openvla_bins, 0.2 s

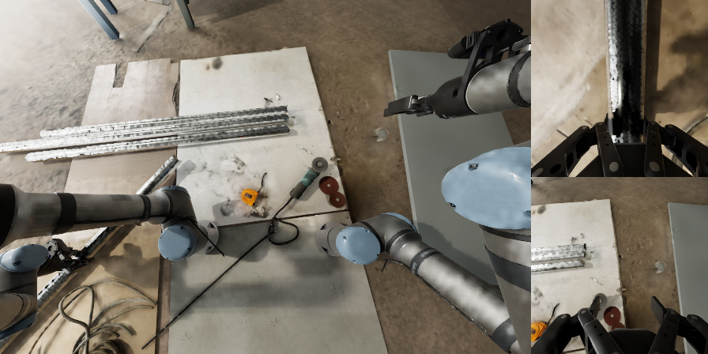R 378 -179 414, 2 -19 98, 100 1 -2, 88. L -817 361 679, 2 27 96, 79 58 -18, 54. Camera 782, -1 -27 -96

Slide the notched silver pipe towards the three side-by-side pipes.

128 128 128 128 128 128 255 135 123 129 128 130 129 39
